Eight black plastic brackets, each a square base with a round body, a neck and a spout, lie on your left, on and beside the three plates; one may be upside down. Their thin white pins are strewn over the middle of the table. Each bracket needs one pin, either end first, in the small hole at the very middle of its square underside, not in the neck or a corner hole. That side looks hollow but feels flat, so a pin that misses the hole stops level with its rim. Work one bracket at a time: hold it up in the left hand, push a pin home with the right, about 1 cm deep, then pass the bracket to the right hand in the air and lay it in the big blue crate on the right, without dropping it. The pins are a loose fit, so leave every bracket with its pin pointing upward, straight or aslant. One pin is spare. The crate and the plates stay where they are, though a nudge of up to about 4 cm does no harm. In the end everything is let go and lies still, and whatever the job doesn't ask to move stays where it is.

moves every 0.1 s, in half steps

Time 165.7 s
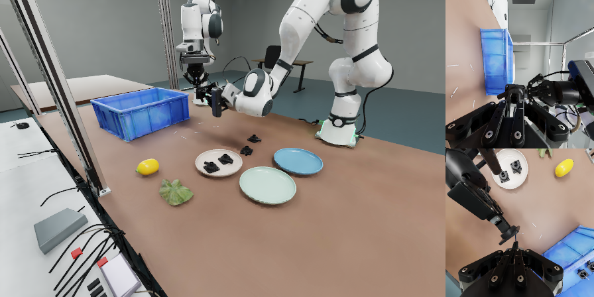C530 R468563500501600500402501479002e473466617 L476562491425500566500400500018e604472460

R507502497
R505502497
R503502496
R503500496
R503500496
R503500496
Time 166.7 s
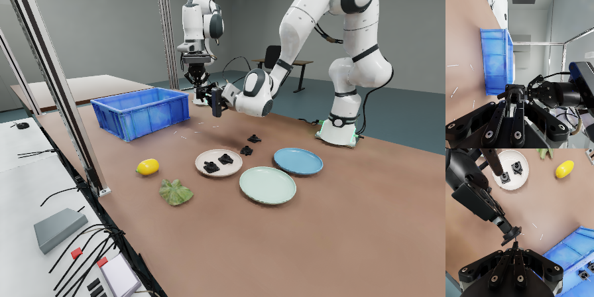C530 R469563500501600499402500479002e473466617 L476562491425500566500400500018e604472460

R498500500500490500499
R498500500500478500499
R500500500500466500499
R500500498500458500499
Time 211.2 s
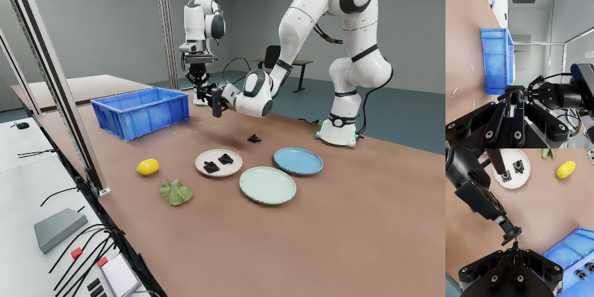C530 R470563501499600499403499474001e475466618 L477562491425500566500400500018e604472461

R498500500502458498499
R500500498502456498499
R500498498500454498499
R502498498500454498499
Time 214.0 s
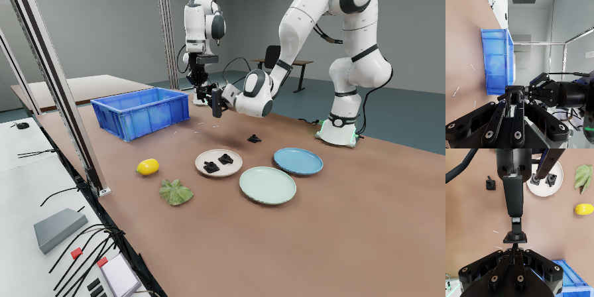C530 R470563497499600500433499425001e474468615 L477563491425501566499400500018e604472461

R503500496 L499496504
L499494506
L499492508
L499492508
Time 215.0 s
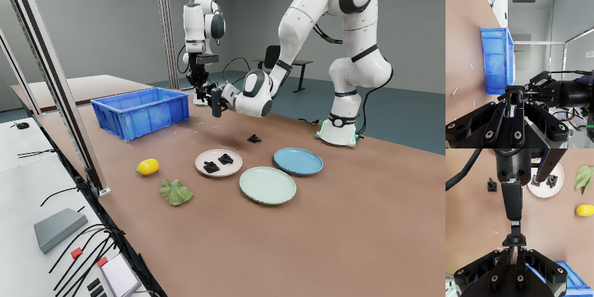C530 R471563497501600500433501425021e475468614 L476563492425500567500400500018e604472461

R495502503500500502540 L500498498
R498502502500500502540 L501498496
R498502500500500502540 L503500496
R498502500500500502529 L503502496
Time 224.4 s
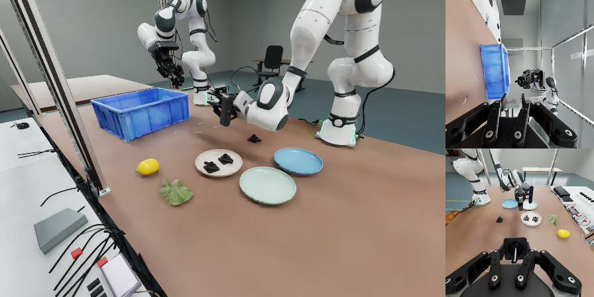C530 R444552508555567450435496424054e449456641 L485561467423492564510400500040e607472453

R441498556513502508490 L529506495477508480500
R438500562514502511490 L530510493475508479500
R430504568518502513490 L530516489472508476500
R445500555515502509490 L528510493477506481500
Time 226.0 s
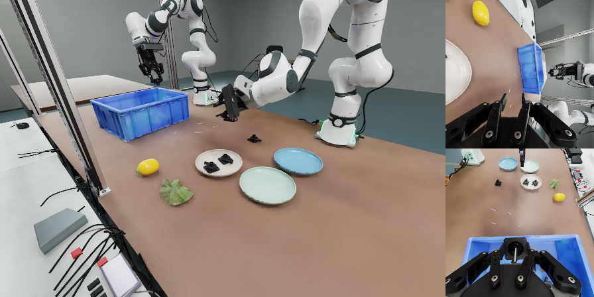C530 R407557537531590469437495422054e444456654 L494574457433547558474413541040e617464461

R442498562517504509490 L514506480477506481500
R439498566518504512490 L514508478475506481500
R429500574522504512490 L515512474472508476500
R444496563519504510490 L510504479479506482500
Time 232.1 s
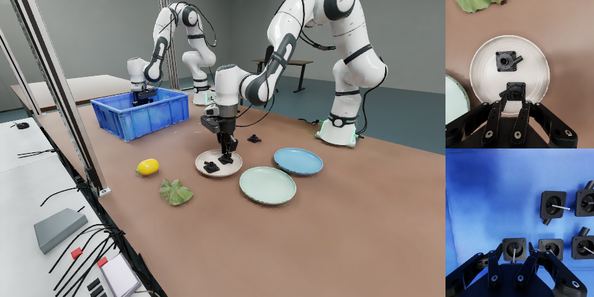C530 R367619570501600500438501421066e439470611 L505617432501600499450501587040e594479467

R504464503 L490512498
R505446505 L490508498
R509430506 L490506498
R511408504 L492506501
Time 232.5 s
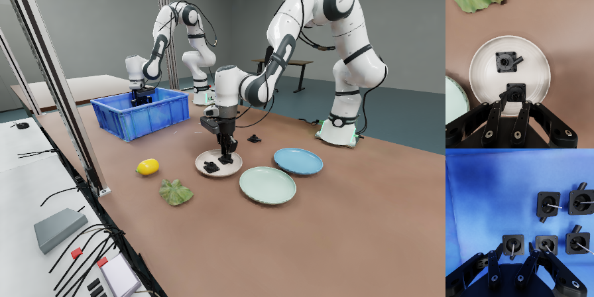C530 R366615570501600501438501421066e440468614 L505617431501600499450502587040e593480467

R515392505 L492506501
R517394505 L493506503
R519392506 L495504505
R521392508 L497502506
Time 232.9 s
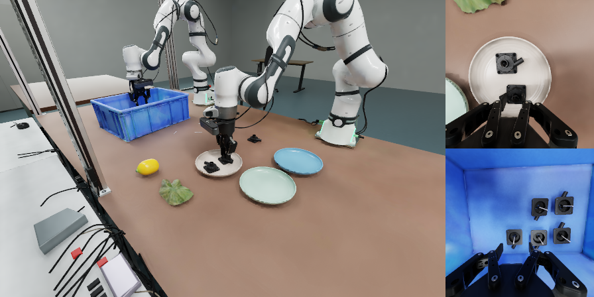C530 R365601569500600501439501421066e442463624 L504618431500600499450501586040e593480466

R521392508 L497500506
R519414508 L499500504
R521414506496496499494 L500498502502500500460
R521412506498492500494 L500500500502500500460
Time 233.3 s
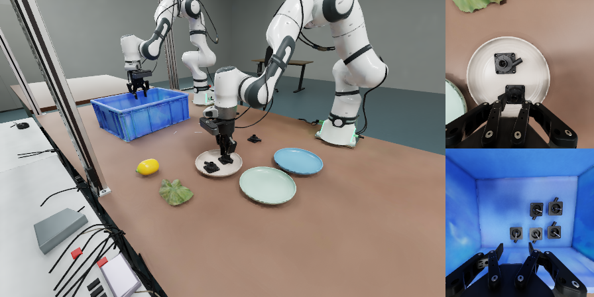C530 R366588570501600500440501420063e443459636 L504618432500600500450500586031e593480466

R522402504500488500494 L502500500500500500461
R520418502498492500500 L502500500500500500477
R529416499498490502500 L502500500500500500482
R539418497498488502500 L502500500500500500482
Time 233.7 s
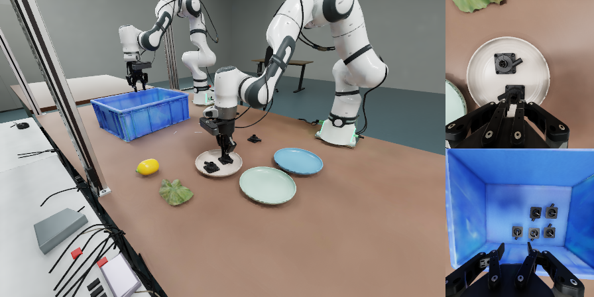C530 R368576569501600500445501417060e443457646 L504618431500600500450500586018e593480466

R548410495500484502500 L502500500500500500482
R544428494500488502500
R555436490498488502495 L502496500
R568446486500488502495 L502490500
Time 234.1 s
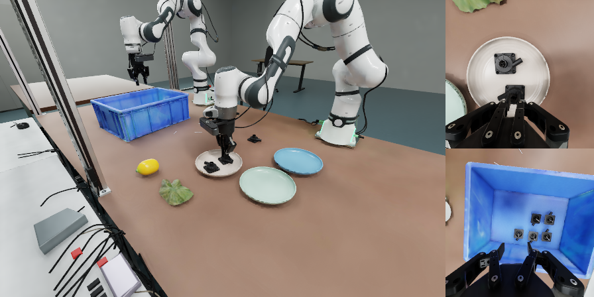C530 R374566567502600500451501413058e443456654 L504618431500600500450500586018e593480466

R583448483499484504495 L502486500
R567460488499488504500 L502486500
R574474487499488504500 L502480500
R581488489499488504500 L502476500
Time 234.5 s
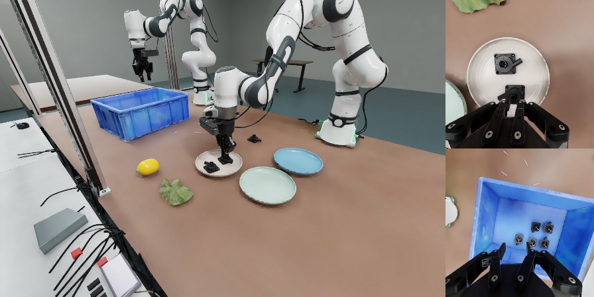C530 R383561563502600500458501409055e444456659 L503618431499600500450500586018e593480466

R594496487499484504500 L504470501
R579500492499488504500 L506472501
R579504490499488504494 L508466501
R581510491499486504494 L510464502
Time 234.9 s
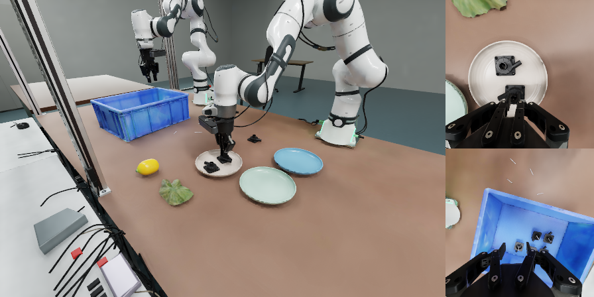C530 R394561559503600501465502407055e445456660 L502617431499600500450499586018e593480466

R590514486499484504494 L512460502
R575512490497488504500 L514462503
R576512486495488505500 L516450503
R578514484495488505500 L516438501
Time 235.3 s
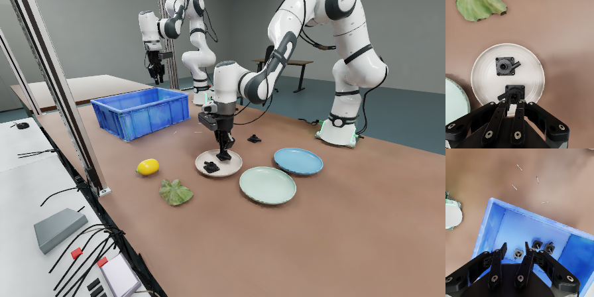C530 R405563557503600503472503404049e445456660 L502614432498600500450499586018e594479466

R590516478493484505500 L518428501
R574512483493488505500 L518436499
R577514482493488503494 L518424503
R579516480493488503494 L519414506497500495490
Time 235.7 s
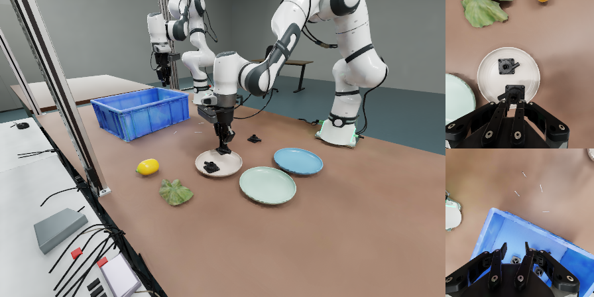C530 R417566553502600503481503402046e446456659 L501605432497600502450497586018e598475467

R590518476493486503495 L519402510497500493490
R575516479494490501500 L519416508495500493490
R579518478494490501500 L519418516493500495490
R582520475494488499500 L520424522493498495490
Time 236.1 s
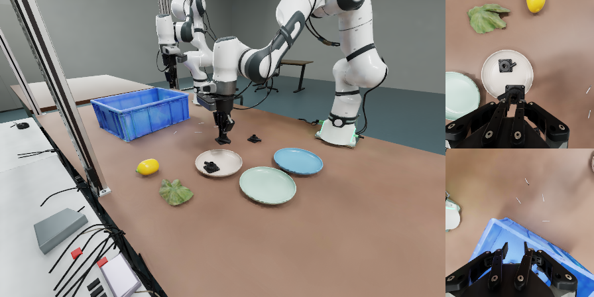C530 R427567550501600502489502401044e447455658 L501594435497600504451495587018e603471468

R591524470494486499500 L521424530493498493490
R574524475496490501500 L522438522491496492490
R576526473496490501494 L521446518496494497490
R578528472496488501494 L520454514500492502490
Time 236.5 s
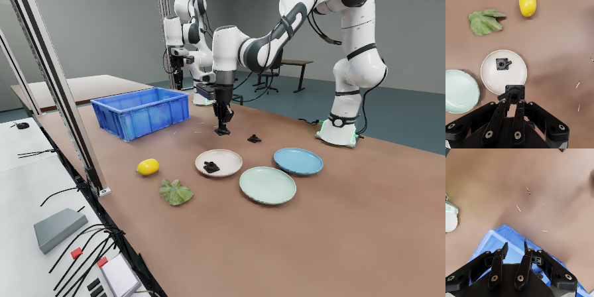C530 R439570546501600502497502400041e448455655 L500586440496600504451495587018e607468470

R589528468496486501495 L522458514505492507490
R572524475496490501500 L526468515505492505490
R575524471498488502500 L525470519510490510490
R577522470498488502500 L523472520515490517490
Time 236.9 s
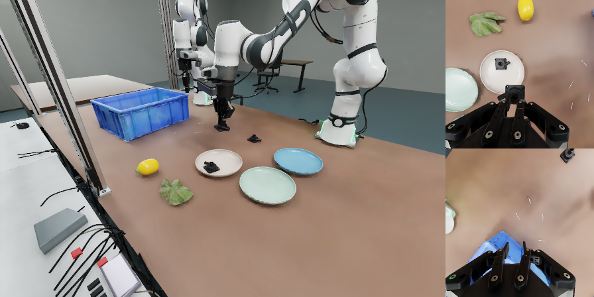C530 R450573543501600502505502400038e450455651 L500583441492599508449490585018e610466470

R586522463496486501500 L520474522520492522490
R569518466496488501500 L525478517515494517490
R571524467496488501494 L527476517515494517490
R572528465498486500494 L524474523517494517490
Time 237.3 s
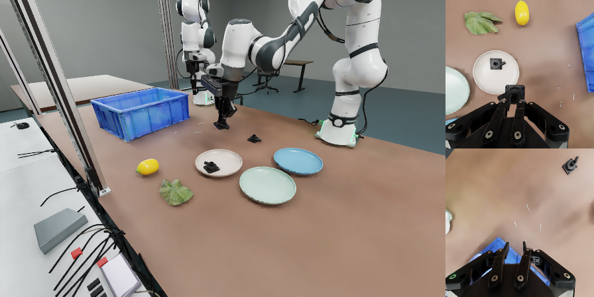C530 R461575540501600502511502401035e453455646 L500581443482597516447477582018e613464469

R583534460496484499495 L519472528520494522490
R567528466498486502500 L520476522515496517490
R565538467498486502500 L523478520515496517490
R565546467498484502500 L522476524519494518490
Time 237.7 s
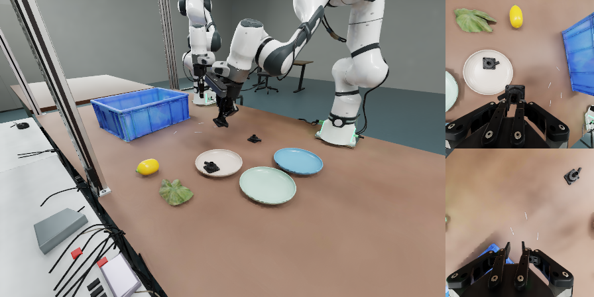C530 R471580536501600502518502402033e458456640 L499578446473593525448464578018e617463468

R572554465496482499500 L519474528521494520490
R556546470496486499500 L523478520515496515490
R552556473496484501494 L523478520515496517490
R546564474496482501494 L520476524517494517490
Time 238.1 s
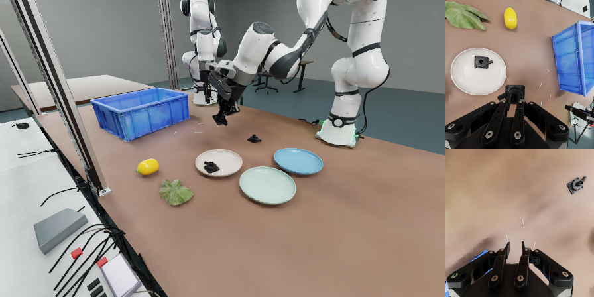C530 R480587533501600502526502403030e463458633 L499576448463587533451451572018e619462468

R550576473496480501494 L519474528521494520490
R541562477496486499500 L522478524515496515490
R534570480496486501500 L522478524517496515490
R528576481496484501500 L522476526519496518490
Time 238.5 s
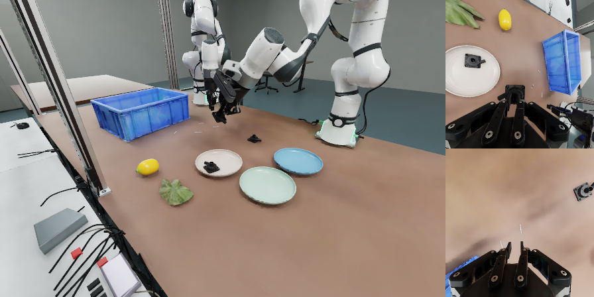C530 R485598531501600502533502406027e468461625 L498575450454579540454440566018e621461467

R526586482496480499500 L520474532523496520490
R521566486496486499500 L523476529518498513490
R515570486496490501500 L524474533523498517490
R511574486496492501500 L521468539529498520490
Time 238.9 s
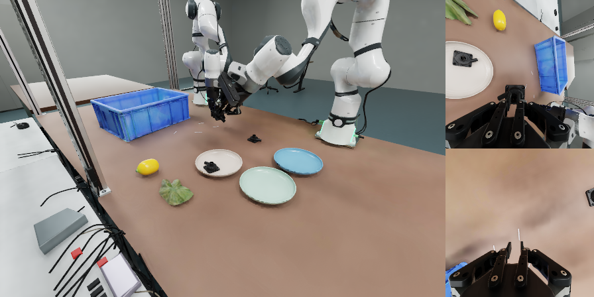C530 R488609531501600502540502408027e473466618 L498573453446570546458430558018e622461467

R508562489496494499500 L522470535525498519490
R504564491496494499500 L524472537529498522490
R502562490 L521468542534498525490
R500550490 L521466549539498530490
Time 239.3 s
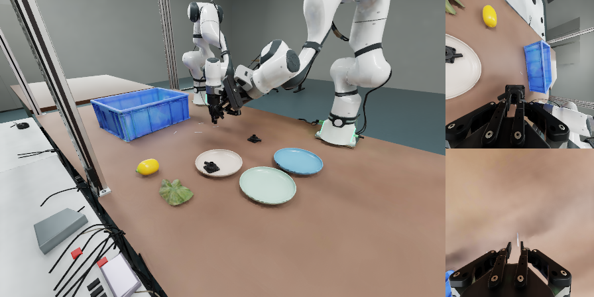C530 R488619531501600502542502409027e476470612 L498570457437555555467417545018e622461466

R502538490 L521468549541498530490
R502520490 L519472548541498530490
R504508491 L516476548541498530490
R503500493 L514486535531500520490
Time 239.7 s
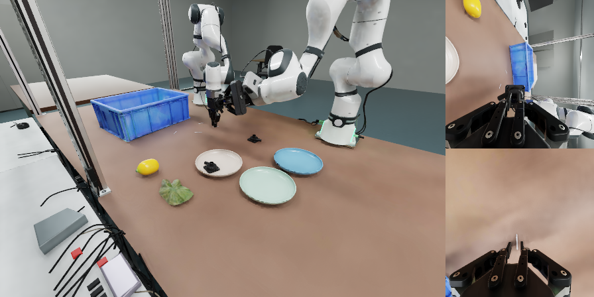C530 R488623530500600503542502409027e478472609 L499565462428532562481406527018e622461464

R503496493 L510492532529500518490
R503496494 L508490532527500517490
R503496494 L508490534527502517490
R501498496 L511494528520502512490
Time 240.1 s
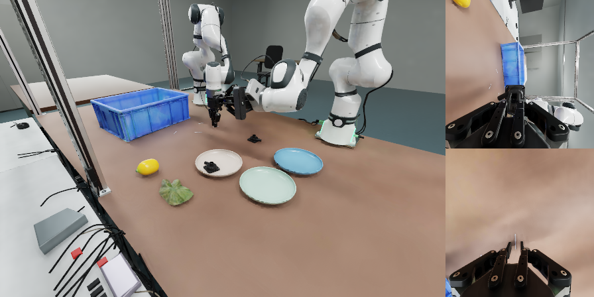C530 R489622529501600501542501409027e478472609 L498564465425517564490402515018e619463461

L511496527520502512490
L511492528522502512490
R499500506 L513490531522502512490
R499500506 L513494529521502510490
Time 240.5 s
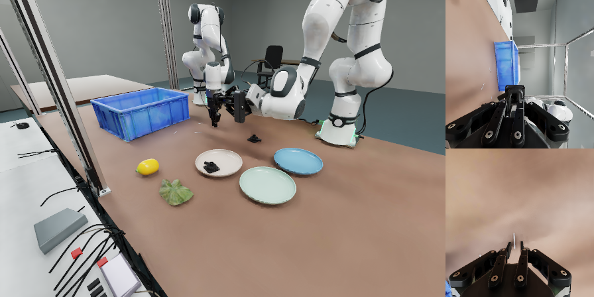C530 R489622529501600500542500409027e477472609 L498563467424508565496400508018e616465460

R499500506 L514496525519502510490
R499498504 L512496521513504506490
R499498504 L513496517510504502490
R502496502 L512496514506502501490
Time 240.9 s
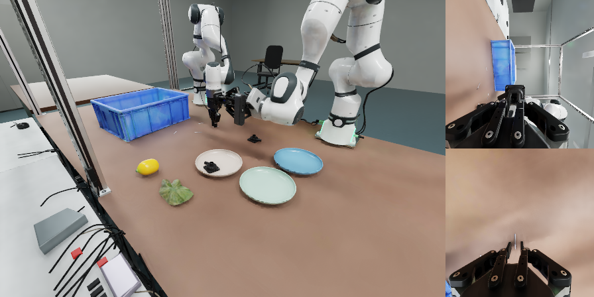C530 R488623529501600500542500409027e477472609 L498563468424501565500400502018e614466458

R502496502 L512494514506502499490
R502496502 L511494516506504499490
R502496502 L512496514
R502496500 L510498510
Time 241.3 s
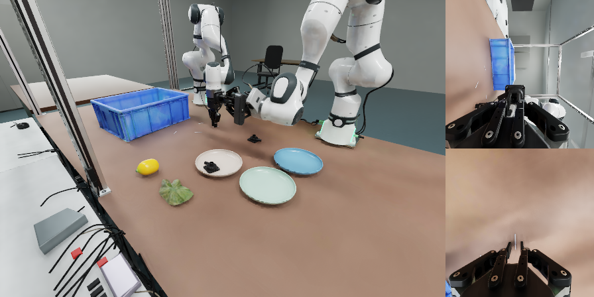C530 R488623529501600501542500409027e477472609 L499562469425500566501400501018e614466458

R502496500 L509498506
L506498503
L504498501
hold
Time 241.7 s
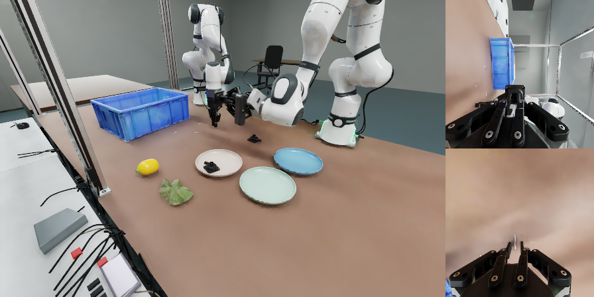C530 R489622529501600500542500409027e477472610 L500563470425499566501400500018e614466458

hold
hold
hold
R498504502
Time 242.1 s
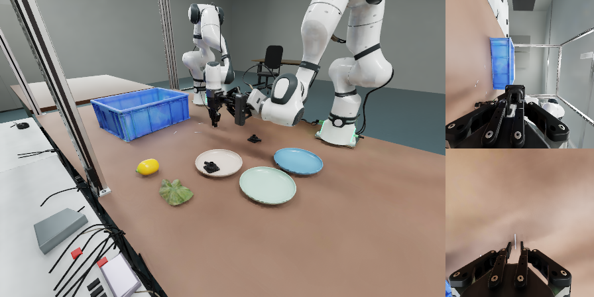C530 R489622529501600500542500409027e477472610 L500563470425499566500400499018e614466458

R494510501
R494512501
R494512499
R497512495
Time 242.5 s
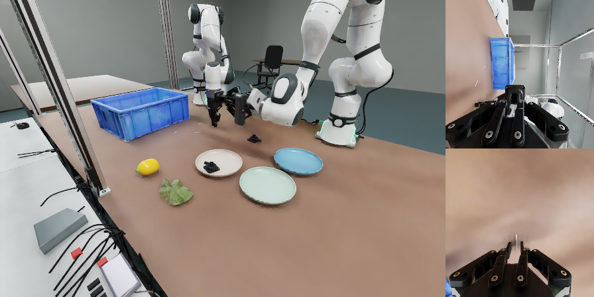C530 R488623530501600501542500409027e477472610 L500562470425499566500400499018e614466458

R497512493
R497512493
R497512493
R497512493
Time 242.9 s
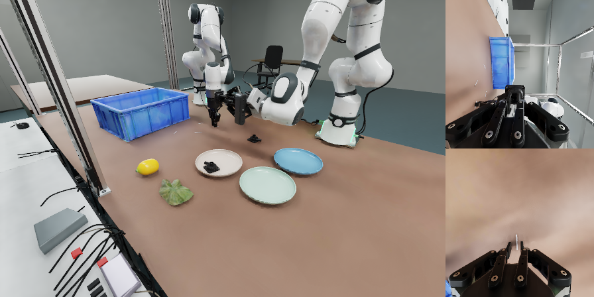C530 R488623530501600501542500409027e477472610 L500562470425499567500400499018e614466458

R498512491
R498512491
R495512493
R497512493
R497510493
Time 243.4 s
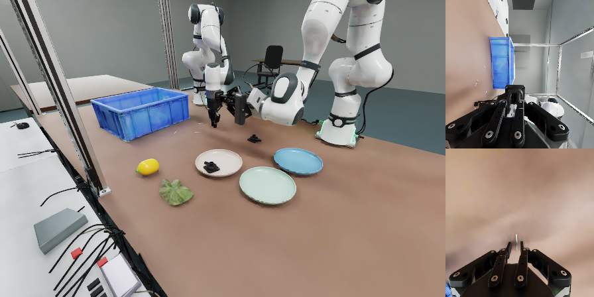C530 R488624530501600500542500409027e477472609 L500562470426500567500400499018e614466458

R499504494500500500488
R501502494500500500488
R501502494500500500488
R501504496
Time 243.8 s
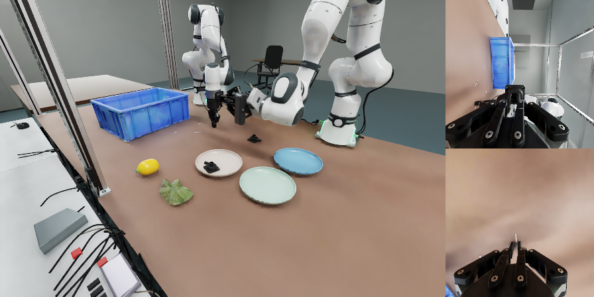C530 R488624529501600500542500409015e477473609 L500562470426500567500400499018e614466458

hold
hold
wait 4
R500502502502500500493
R500502502502500500493
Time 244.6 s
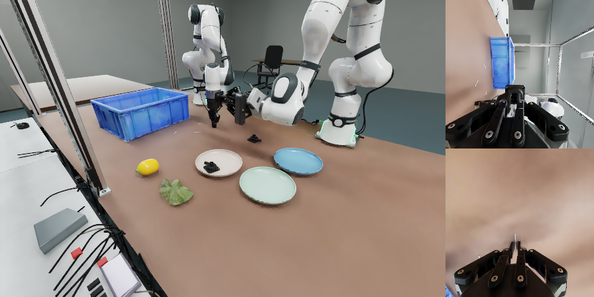C530 R488624529501600500542499409011e477473608 L500562470425500567500400499018e614466458

R500502502502500500493
R499498504
R499496506
R499498506
R499498506
R499496506
R499496506
R499498506
R499498506502500500493
R499498506502500500493
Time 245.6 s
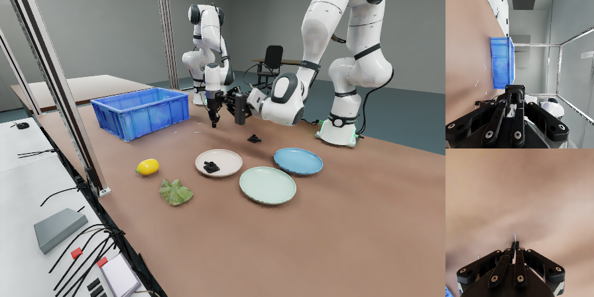C530 R488624529501600500542500409004e477473608 L500562470425500567500400499018e614466458

R499498506502500500493
R499496504
R499496504
R499496504
R499496504
R500496502
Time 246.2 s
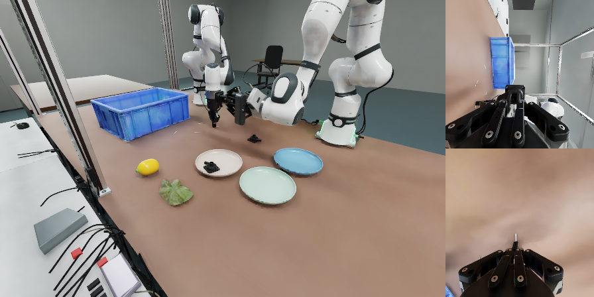C530 R488624529501600501542500409001e477473608 L500562470425500567500400499018e614466458

R500496502
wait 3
R500488502 L493500507
R500478502 L488500512
R498454500500506502499 L468500529
R499432496498512502499 L449500543
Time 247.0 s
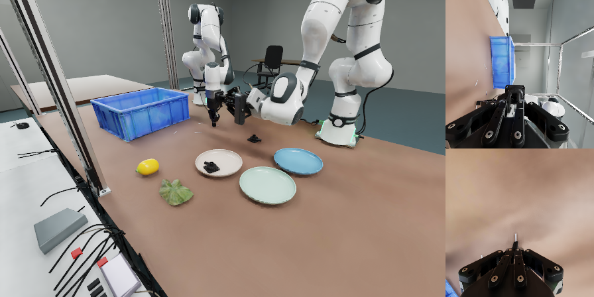C530 R488622530501600502541501409001e477472610 L499563472426500567499400500018e614466459

R497422493498524502499 L426498557
R497420493496532501499 L409496562
R495432495496534501499 L410498556
R491436494497540504499 L407504554502494502490
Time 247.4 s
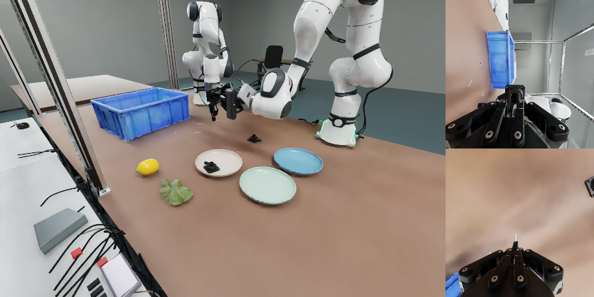C530 R487612529502600502528501404001e475468615 L492561481427502568499400501018e612467462

R485436493497546504499 L403508551504494503490
R480432488497550504499 L408510546504494503490
R479426482497552504499 L413510543504494503490
R476424477497554504499 L427512529504494503490
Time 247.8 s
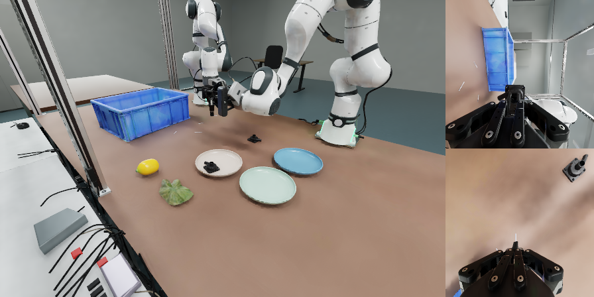C530 R485604528502600502504502400001e472465619 L483561489427502568499400502018e608469463

R472424474497554504499 L439510519504494503490
R471428472497554504499 L454508508504494503490
R467432469497554504499 L461508501504494503490
R465434467495554503499 L466506498504494503490
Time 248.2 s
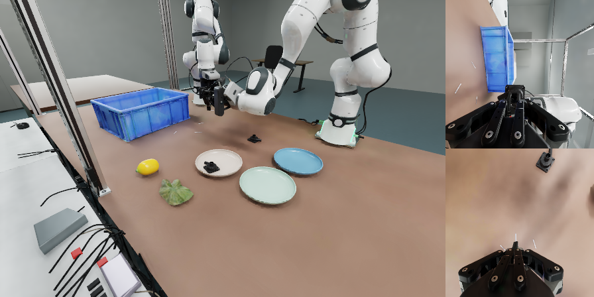C530 R480594524502600502477503403001e470463623 L480562491427502568499400502018e606470464

R464436465495554505499 L470506498506494503490
R462438462497554506499 L470506498506494501490
R460440462497556506499 L470506498506494501490
R459442460497556504499 L474506499
